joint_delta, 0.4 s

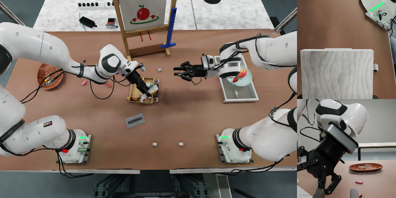R joints 43 10 -26 -146 107 92 -155, 382 -141 254, -1 100 0, 100 1 0, 32. L joints 24 33 -72 -132 -40 144 60, 269 23 187, -48 -66 -59, -75 -5 66, 73. Camera -58 18 928, 36 1 -93, 0 -100 -1

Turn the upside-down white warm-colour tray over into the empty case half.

R501507502506501502501501 L685579431429372502551459
